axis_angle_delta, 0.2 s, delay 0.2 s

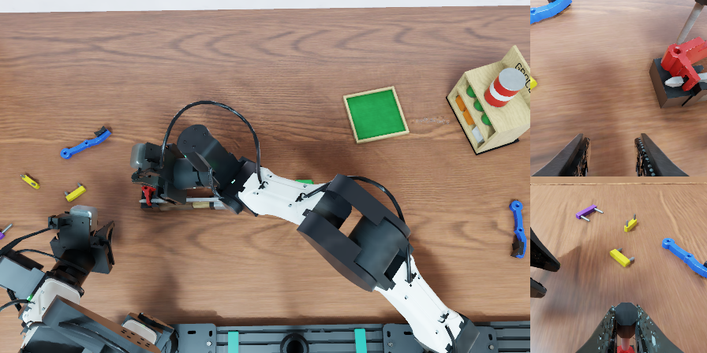R 300 300 111, 4 94 -33, 100 -3 2, 12. L 218 379 67, 81 -13 -58, -15 -99 2, 25. Camera 22 31 905, 33 3 -94, 0 -100 -4

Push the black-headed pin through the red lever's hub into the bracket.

right position: 0.0 -0.1 -0.8; rotation: -0.91 0.41 0.03 0.9; gripper: 0.0
left position: 0.0 0.0 0.0; gripper: 2.6
